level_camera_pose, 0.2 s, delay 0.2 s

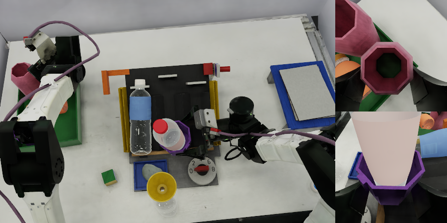R 17 782 290, -99 12 -11, -13 -13 98, 76. L -368 791 517, -68 55 49, 58 0 81, 76. Camera 888, -2 90 44, 100 2 0
R504695323401512489487487598076 L408698379432555549558500581076

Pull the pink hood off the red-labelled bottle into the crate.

R504695323401512489487487598035 L408697379432555549558499581034
